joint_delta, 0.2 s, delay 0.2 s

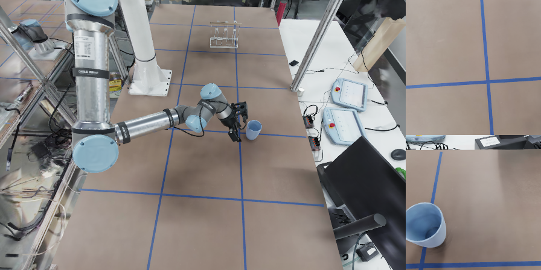R joints 55 -92 105 -54 100 51, 568 -532 170, 51 -4 -86, -2 -100 3, 88. L joints -90 -92 -93 -95 -131 -3, 545 812 255, 12 8 -99, -7 -99 -9, 88. Camera 416 -1134 1018, -3 57 -82, 100 6 0

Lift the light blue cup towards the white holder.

R391579436558329571500
